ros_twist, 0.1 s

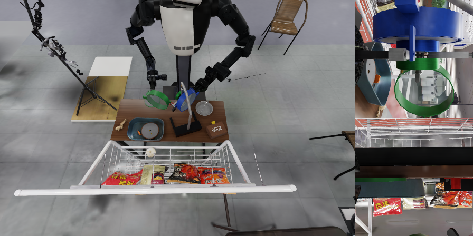R 255 -258 17, 100 5 0, 0 0 100, 18. L 391 22 169, 68 -73 -5, -73 -68 0, 11. Camera 955 -73 953, -46 1 -89, 3 100 0

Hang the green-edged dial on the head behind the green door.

right_twist: {linear: {x: -0.006, y: 0.031, z: 0.002}, angular: {x: 0.02, y: 0.00, z: -0.30}}
right_gripper: {position: 0.018}
left_twist: {linear: {x: 0.000, y: 0.000, z: 0.000}, angular: {x: 0.00, y: 0.00, z: 0.00}}
left_gripper: {position: 0.000}
